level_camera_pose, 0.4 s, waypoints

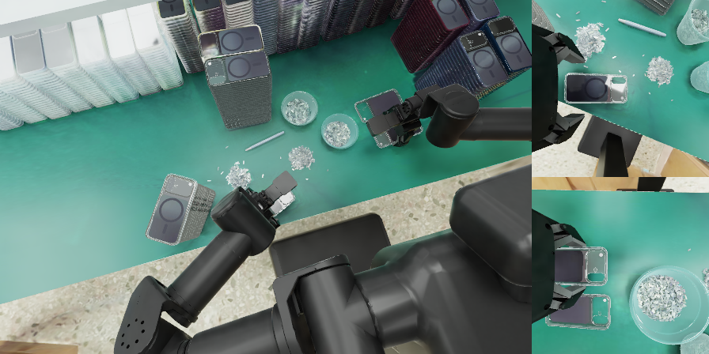R 395 934 345, 1 100 -1, -36 1 93, 75. L -7 920 101, 15 98 13, 64 1 -77, 95. Camera 968, 0 98 21, 100 0 0
R599733336501600499464501593075 L498730275515598513564501423095

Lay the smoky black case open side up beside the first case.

R598736336500600500463500593069 L499734275516598513564500423090
